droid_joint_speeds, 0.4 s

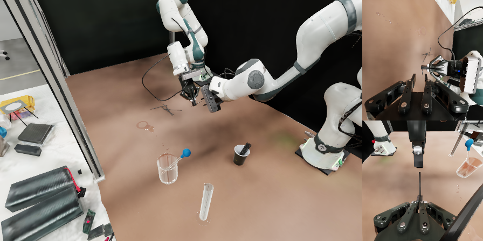R joints -24 34 69 -135 -7 173 -51, 386 -39 167, 0 62 -79, 100 1 0, 3. L joints -19 3 -28 -133 -78 151 20, 384 49 231, 2 -73 -68, 1 -68 73, 30. Camera 924 659 789, -41 -64 -65, -84 54 0

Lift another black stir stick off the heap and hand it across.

[0.00, 0.00, 0.00, 0.00, 0.00, 0.00, 0.00, 1.00, -0.09, 0.23, -0.03, 0.16, 0.09, 0.17, -0.08, 0.85]
